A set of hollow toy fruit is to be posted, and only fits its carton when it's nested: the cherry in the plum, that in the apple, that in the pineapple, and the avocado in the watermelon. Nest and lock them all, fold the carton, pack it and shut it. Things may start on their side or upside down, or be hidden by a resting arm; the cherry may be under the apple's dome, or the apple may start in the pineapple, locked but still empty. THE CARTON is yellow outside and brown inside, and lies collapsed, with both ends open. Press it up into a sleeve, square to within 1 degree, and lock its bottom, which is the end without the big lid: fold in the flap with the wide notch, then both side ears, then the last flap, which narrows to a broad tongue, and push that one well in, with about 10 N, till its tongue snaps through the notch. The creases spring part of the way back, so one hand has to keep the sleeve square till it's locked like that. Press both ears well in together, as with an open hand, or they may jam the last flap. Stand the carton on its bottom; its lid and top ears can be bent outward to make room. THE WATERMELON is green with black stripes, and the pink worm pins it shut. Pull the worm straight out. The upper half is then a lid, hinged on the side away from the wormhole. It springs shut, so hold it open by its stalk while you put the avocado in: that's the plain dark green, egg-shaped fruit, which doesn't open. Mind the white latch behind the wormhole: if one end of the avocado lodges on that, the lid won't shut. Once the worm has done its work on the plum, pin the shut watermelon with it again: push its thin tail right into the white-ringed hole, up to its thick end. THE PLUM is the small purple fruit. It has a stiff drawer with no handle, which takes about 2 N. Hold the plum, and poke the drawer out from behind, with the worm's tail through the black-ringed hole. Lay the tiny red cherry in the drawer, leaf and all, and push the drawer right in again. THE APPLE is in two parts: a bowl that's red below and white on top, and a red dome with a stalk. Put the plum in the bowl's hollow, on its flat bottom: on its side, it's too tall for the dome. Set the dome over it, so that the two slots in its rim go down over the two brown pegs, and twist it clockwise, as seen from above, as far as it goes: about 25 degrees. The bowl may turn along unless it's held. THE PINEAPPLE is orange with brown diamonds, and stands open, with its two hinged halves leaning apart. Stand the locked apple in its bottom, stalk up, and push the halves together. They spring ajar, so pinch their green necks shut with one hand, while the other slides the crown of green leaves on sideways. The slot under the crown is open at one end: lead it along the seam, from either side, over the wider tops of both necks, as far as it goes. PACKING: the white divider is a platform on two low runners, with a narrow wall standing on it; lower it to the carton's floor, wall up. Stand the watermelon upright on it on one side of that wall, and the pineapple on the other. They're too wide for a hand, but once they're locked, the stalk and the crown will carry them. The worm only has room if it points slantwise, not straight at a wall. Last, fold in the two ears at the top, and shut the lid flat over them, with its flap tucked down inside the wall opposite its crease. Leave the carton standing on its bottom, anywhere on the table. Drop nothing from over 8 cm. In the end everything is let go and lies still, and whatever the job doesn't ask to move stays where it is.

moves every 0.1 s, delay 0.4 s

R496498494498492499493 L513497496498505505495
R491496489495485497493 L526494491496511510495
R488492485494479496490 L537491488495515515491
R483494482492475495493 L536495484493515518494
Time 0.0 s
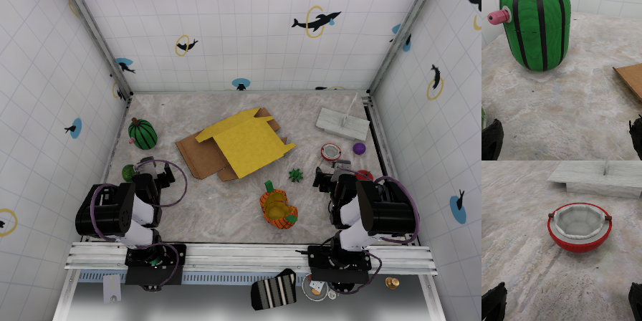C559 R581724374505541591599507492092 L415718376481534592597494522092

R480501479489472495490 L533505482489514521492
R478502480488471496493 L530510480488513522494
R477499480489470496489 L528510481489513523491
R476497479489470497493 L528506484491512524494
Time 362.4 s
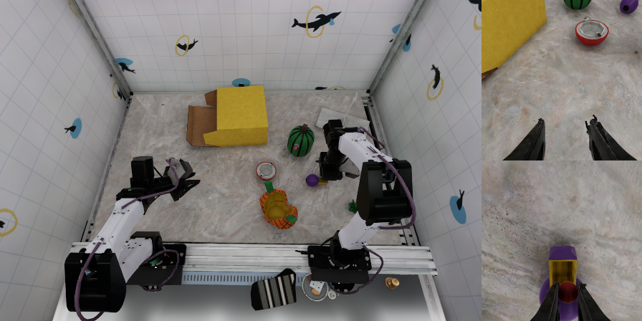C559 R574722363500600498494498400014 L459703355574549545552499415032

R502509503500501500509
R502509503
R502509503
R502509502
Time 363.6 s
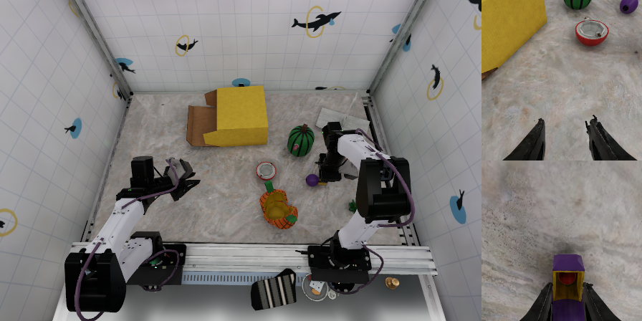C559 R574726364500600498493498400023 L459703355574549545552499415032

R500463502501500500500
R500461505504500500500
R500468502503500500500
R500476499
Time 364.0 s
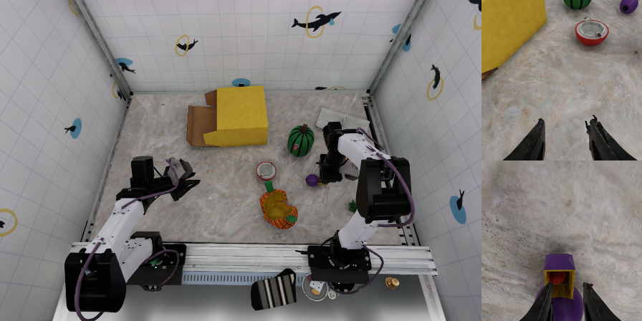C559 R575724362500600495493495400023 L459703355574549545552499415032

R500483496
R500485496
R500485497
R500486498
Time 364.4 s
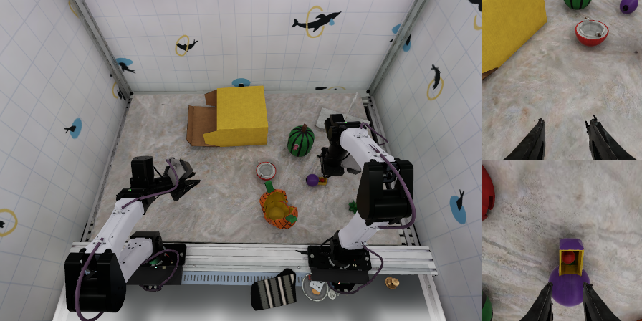C559 R574717365500600498493498400023 L459703355574549545552499415032

R500487499
R500491499
R500496499
hold
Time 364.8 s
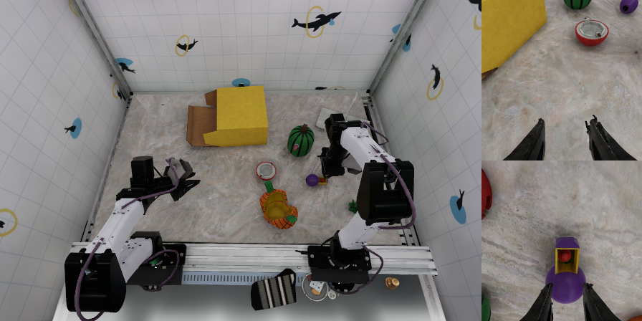C559 R575716364500600497493497400023 L459703355574549545552499415032

hold
hold
hold
R499501501501491500506
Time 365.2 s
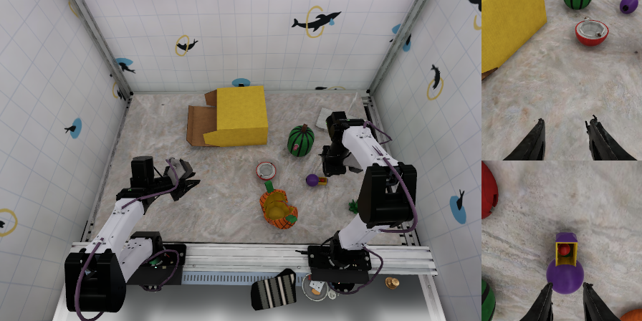C559 R575713364500600498493498400023 L459703355574549545552499415032

R498501501501483500506
R497501501501476500510
R497501501501472500507
R497502501501470500510
R496502501501468500507
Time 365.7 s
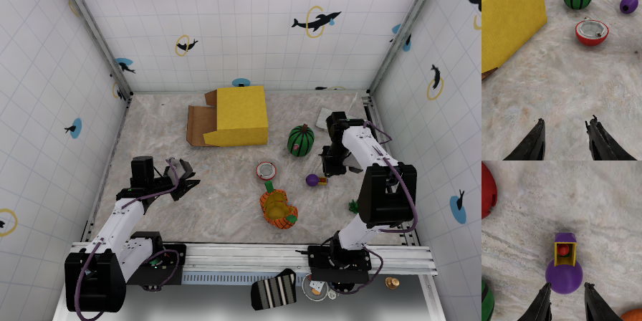C559 R575713364500600498495498400027 L459703355574549545552499415032

R495502501501467500510
R495502502501467500506
R495502502501467500510
R495503502501467500507
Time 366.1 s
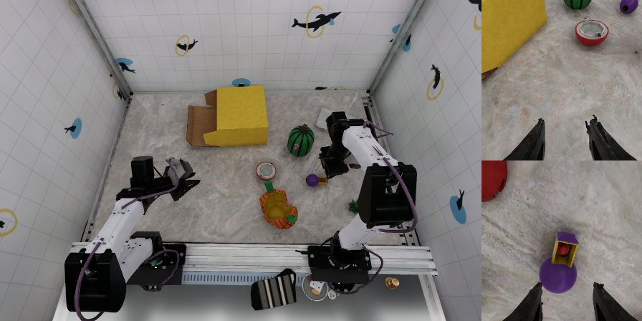C559 R574713364500600498517498401040 L459703355574549545552499415032

R495503502501466500510
R495503502501466500506
R495503502501467501510
R494503502501467501507
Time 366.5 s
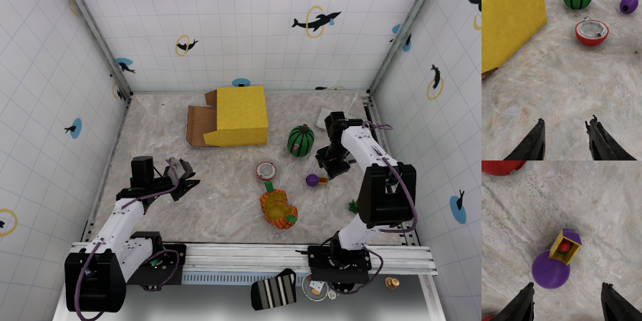C559 R574713364500600498544498410052 L459703355574549545552499415032

R494503502501467501510
R493503502501466501507
R493504502501466501510
R493504503501467501507
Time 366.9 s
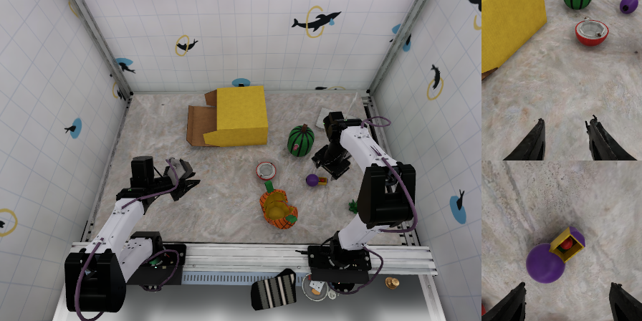C559 R573713364500600498567498426064 L459703355574549545552499415032

R493504503502467501510
R494504503502467501506
R493504503502467501509
R493504503502466501507
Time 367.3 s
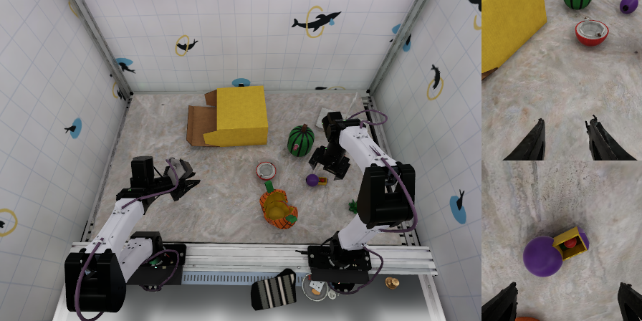C559 R572713364500600498585499448077 L459703355574549545552499415032

R494504503502474501500
R495504503502483501500
R496504503502490501500
R496504503502493501500
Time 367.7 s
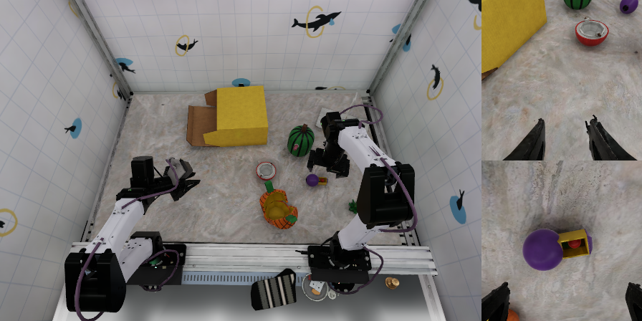C559 R571713363500600498597499474089 L459703355574549545552499415032

R496504503502495501500
R496504503502495501500
R496504503502497501500
R497504503
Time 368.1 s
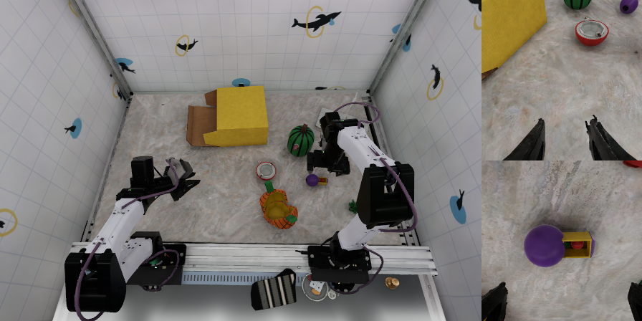C559 R570713363500600497599500488091 L459703355574549545552499415032

R498503502
R499501501
hold
hold
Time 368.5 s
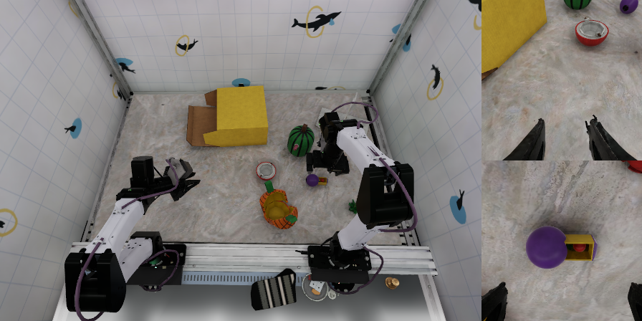C559 R570714364500600498600500492091 L459703355574549545552499415032

hold
R499505502
R499510505502501500500
R498515505
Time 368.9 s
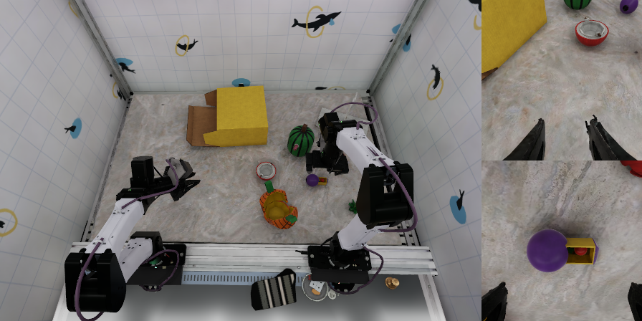C559 R570714364500600500600500492091 L459703355574549545552499415032

R498518504
R498517505
R499518505
R499520504
R499522503
R499523502498502500500
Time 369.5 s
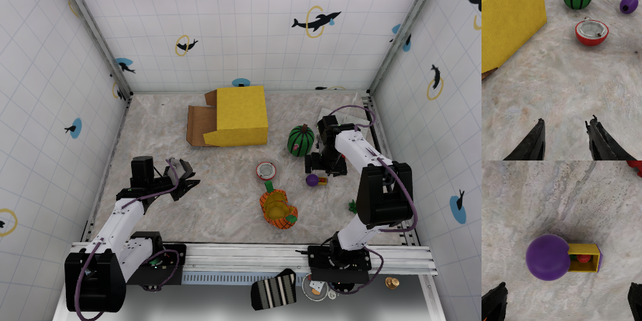C559 R569718365500600501600500493091 L459703355574549545552499415032

R499523502498502500500
R499523499497503500500
R499522497496503499500
R499519497496502499500
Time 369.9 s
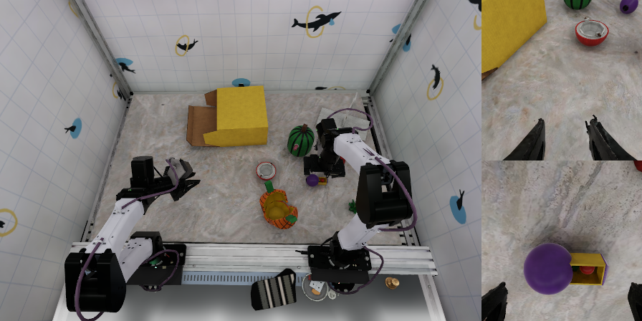C559 R569722365499600503600501493091 L459703355574549545552499415032

R500514498496503500500
R500510499497503500500
R499508499497503500495
R497508499497503500495
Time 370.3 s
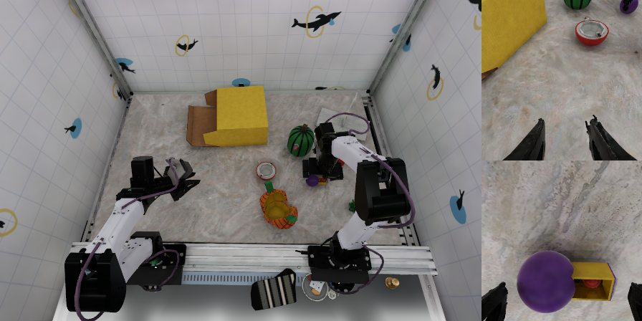C559 R569727365500600502600501493091 L459703355574549545552499415032

R495508499497503500494
R494508499497503499494
R494508499496503499494
R494508499496503499494
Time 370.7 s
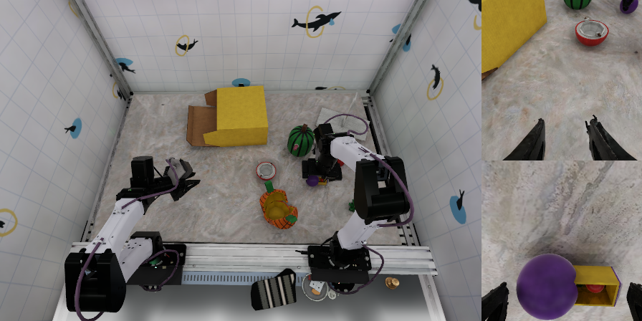C559 R568727365500600502600501493088 L459703355574549545552499415032

R494507500497503500494
R494506502497502500494
R496505502498502500494
R497505502498502500494
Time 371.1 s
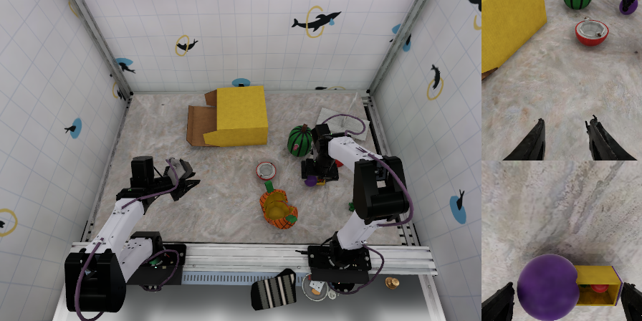C559 R567728365500600502600501493081 L459703355574549545552499415032

R498505502497502499494
R499505502497503499494
R500505502497503499494
R500505500497502500494
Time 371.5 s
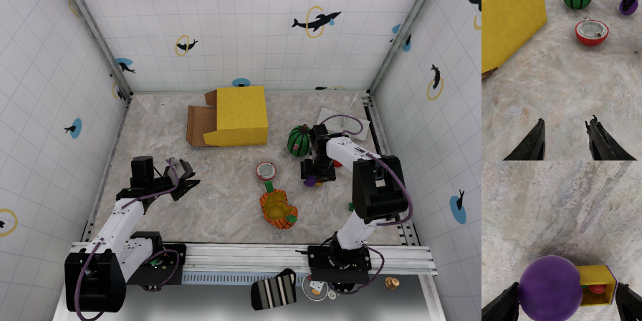C559 R565728364500600501600501493071 L459703355574549545552499415032

R501503499498501500494
R501503498498501499494
R502503498498501499494
R503503498499500499494
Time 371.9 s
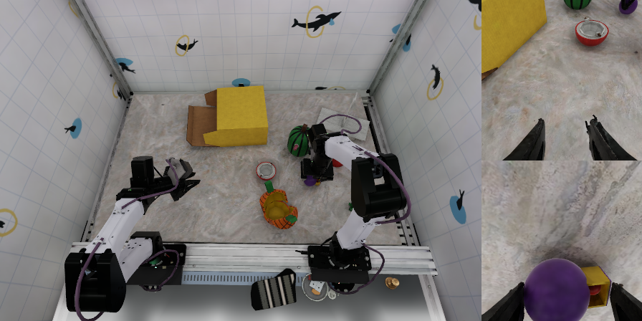C559 R564729365499600500600501492063 L459703355574549545552499415032

R503504497499500498494
R504504497499500498494
R505504497499500498494
R505504497499500498494
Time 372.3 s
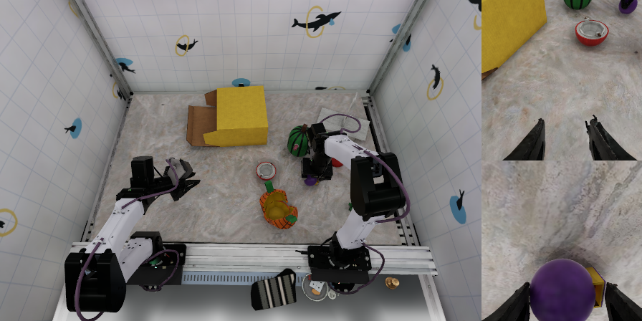C559 R564729366498600500600502491056 L459703355574549545552499415032

R506504497499500497494
R505504497499500497495
R505504497499500497495
R503504498499500497514
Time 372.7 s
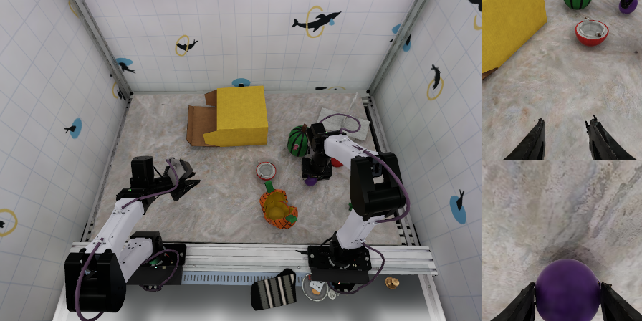C559 R563728366497600500600503491049 L459703355574549545552499415032

R501504500499500497509
R500503500
R499497503
R499495503503500500500
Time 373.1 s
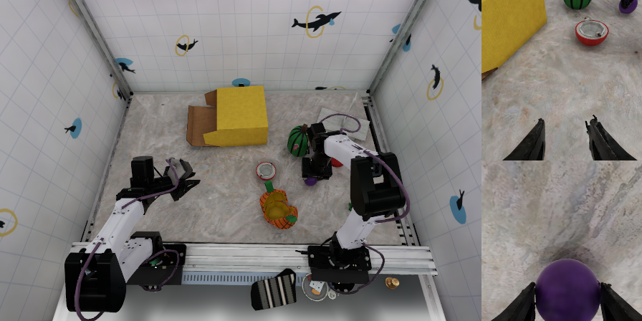C559 R563729366497600500600503491050 L459703355574549545552499415032

R499496501
R499496501
R499496501
R498495502503499500495
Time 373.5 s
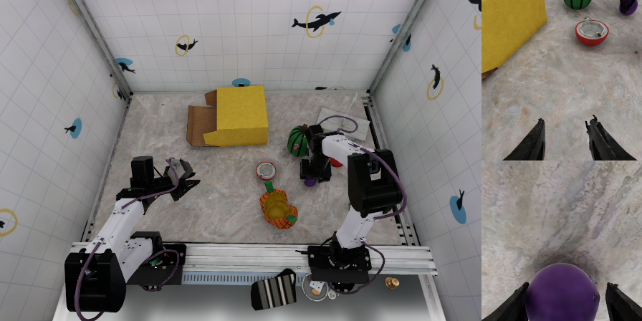C559 R563731365499600496600500491057 L459703355574549545552499415032

R498495502503499500495
R499495502503499500494
R500494502503500500494
R500494503503500500494
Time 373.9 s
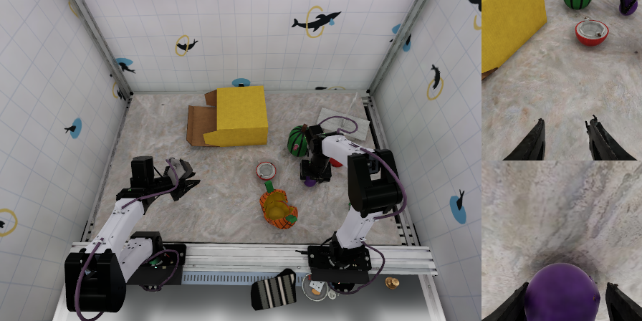C559 R563731364500600496600500490057 L459703355574549545552499415032

R500494503502500500494
R499496502502500500494
R499498502501500500495
R499498502501500500495
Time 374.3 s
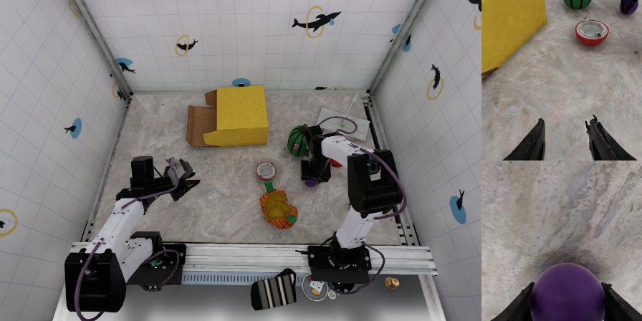C559 R563731364500600497600500491048 L459703355574549545552499415032

R500499501500500501507
hold
hold
hold
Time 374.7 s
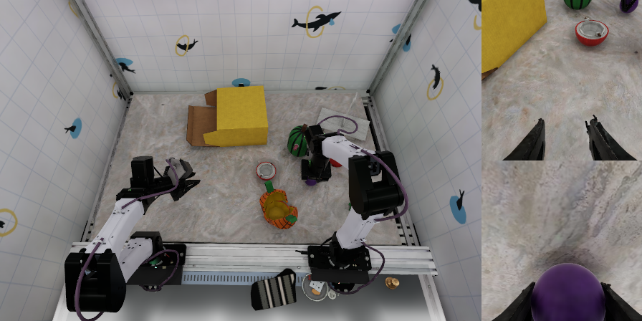C559 R563730365500600498600500491048 L459703355574549545552499415032

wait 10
R500489495498500499500
R501479490495501499500
R498470495498500499500
R495467501500500500500
R475467500
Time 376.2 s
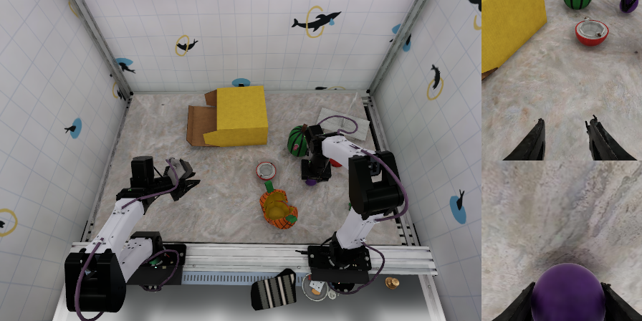C559 R563730365500600498600500491048 L459703355574549545552499415032

R457467498
R449477495496501499500
R453491492494504498500
R461506491492506497500
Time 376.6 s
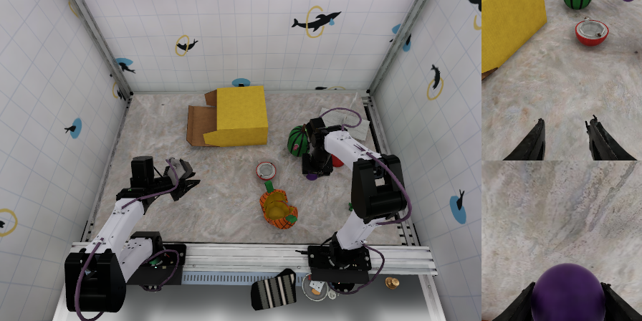C559 R562721367499600501600501492048 L459703355574549545552499415032

R475513491491506496500
R474511494493506496500
R473509496494505497500
R470509497495504497500
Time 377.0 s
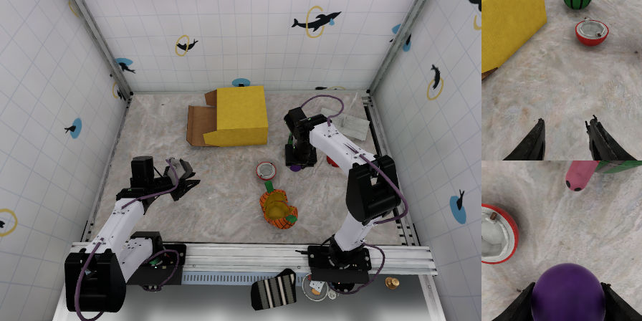C559 R544711370497600506600504497048 L459703355574549545552499415032

R473510496495504497500
R485511495495504497500
R489510496495504496500
R490511496495504496500
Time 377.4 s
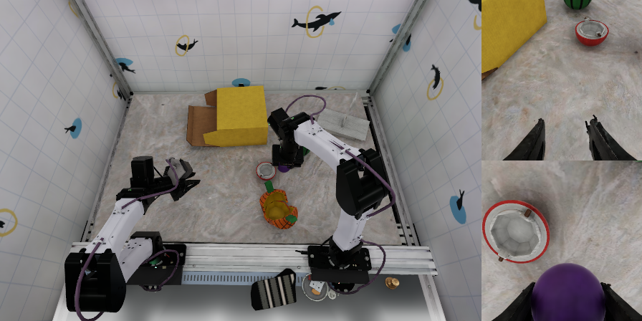C559 R534711370497600503600503495048 L459703355574549545552499415032

R489511497495503496500
R491512495495503496500
R493511495495503496500
R494511495495503496500
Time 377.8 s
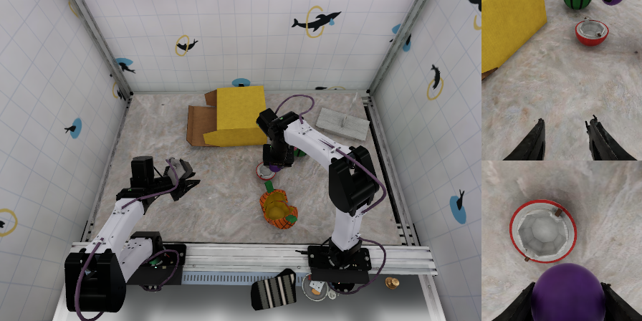C559 R527711370497600503600503494048 L459703355574549545552499415032

R493511496495502496500
R493512496495502496500
R496513495495502496500
R499513494495502496500
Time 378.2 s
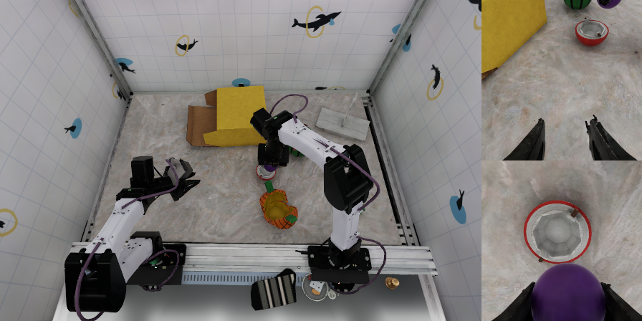C559 R523711370497600503600503493048 L459703355574549545552499415032

R502512494496502496500
R502512495496502496500
R502512495496501496500
R502511495496501496500
